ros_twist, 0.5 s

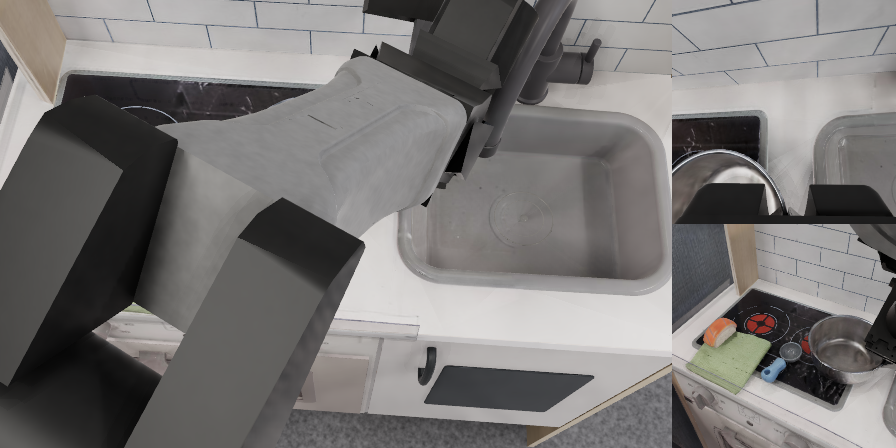R 392 -137 99, 55 15 -82, -1 -98 -19, 4. Camera 84 -128 675, 40 3 -91, 7 -100 0

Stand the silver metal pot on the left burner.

twist: {linear: {x: -0.008, y: 0.064, z: 0.073}, angular: {x: 0.00, y: -0.01, z: 0.01}}
gripper: {position: 0.000}
